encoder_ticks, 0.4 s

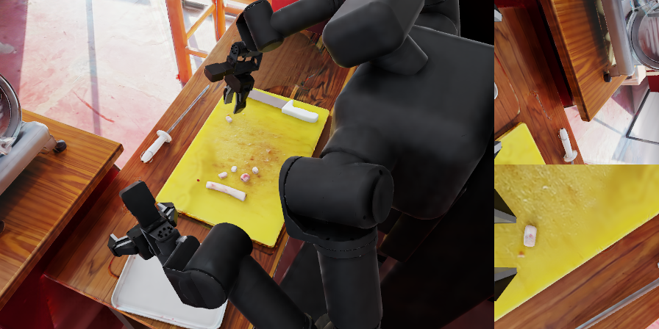R joints -68 -47 89 -91 -39 50 31, 476 -213 63, 11 24 -96, 92 -38 1, 46. L joints 25 20 30 -152 15 69 -29, 364 327 234, 79 -21 -57, -28 -96 -3, 107. Camera -48 545 993, 31 -50 -81, -85 -53 1
1270,1512,3065,1014,1601,2619,2405,46,2327,2274,2387,323,2216,2831,1716,107

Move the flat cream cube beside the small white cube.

1337,1573,3001,1061,1529,2671,2292,47,2327,2274,2387,323,2216,2831,1716,107
